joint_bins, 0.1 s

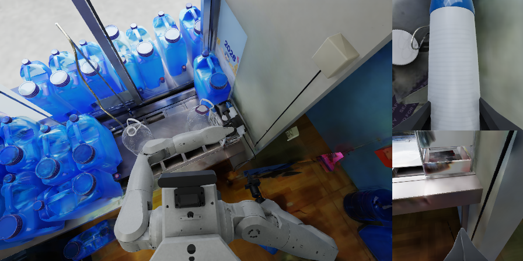R joints 46 -57 23 96 -38 42 -18, 236 -403 81, 95 14 -28, 15 -99 0, 0. L joints 56 3 -82 -82 124 -16 -59, 560 -324 319, 55 -40 -73, 20 -79 58, 45. Camera 73 -28 1518, 34 -2 -94, -9 -100 -1

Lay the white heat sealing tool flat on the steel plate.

128 128 128 128 128 128 128 0 128 128 128 128 128 128 128 0
